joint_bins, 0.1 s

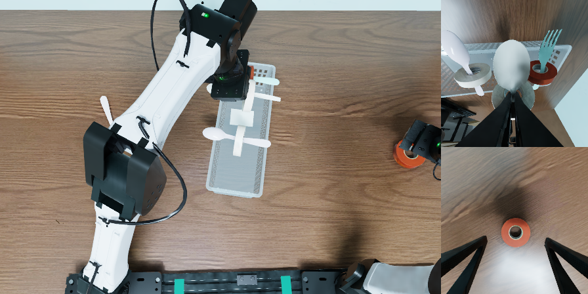R joints -34 90 53 -24 -3 -5, 308 -452 90, 42 -22 -88, -48 -88 -1, 92. L joints -29 130 127 -74 14 -111, 411 -21 159, 8 -30 -95, 98 -15 13, 6. Camera 54 25 792, 34 0 -94, 0 -100 0

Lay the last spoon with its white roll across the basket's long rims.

128 128 128 128 128 128 255 128 127 118 136 128 128 0
